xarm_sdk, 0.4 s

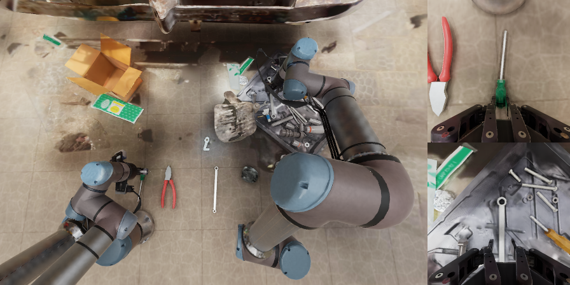R 717 -323 39, -1 0 -100, 9 -100 0, 39. L 274 341 20, 1 -1 -100, 0 100 -1, 21. Camera 309 -42 814, 16 3 -99, 5 -100 -2
right.set_servo_cartesian([716.9, -323.1, 39.2, -179.9, 0.6, 5.2])
right.set_gripper_position(374)
left.set_servo_cartesian([273.6, 340.8, 20.1, -179.6, 0.4, -179.8])
left.set_gripper_position(206)

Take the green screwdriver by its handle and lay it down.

right.set_servo_cartesian([718.8, -323.1, 38.1, -179.9, 0.4, 5.1])
left.set_servo_cartesian([272.4, 341.7, 18.6, -179.8, 0.2, -179.8])
left.set_gripper_position(0)
